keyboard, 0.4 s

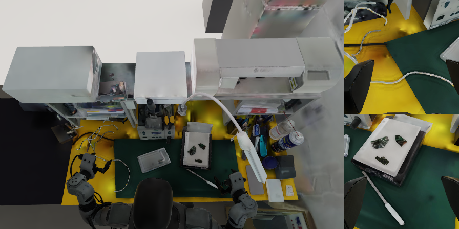R 243 916 97, -32 58 75, 94 8 34, 82. L -314 931 171, 34 59 73, 92 -5 -38, 82. Camera 1097, 1 92 39, 100 -1 0

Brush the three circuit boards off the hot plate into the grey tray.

R> a5 f16 s2 k4 q5 l4 x47 L> d33 f16 s4 e7 j1 x52
